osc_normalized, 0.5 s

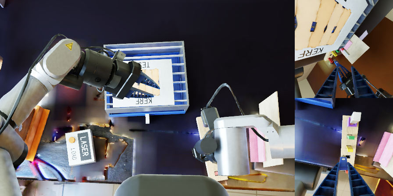R 239 -184 132, 7 -2 -100, 27 -96 4, 18. L 403 -9 178, -14 -83 -54, 58 -51 64, 28. Camera 134 2 1142, 25 1 -97, 2 -100 0

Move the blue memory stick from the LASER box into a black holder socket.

[-0.077, -0.122, -0.155, 0.027, 0.078, -0.087, 1.00, 0.000, 0.000, 0.000, 0.000, 0.000, 0.000, 0.44]
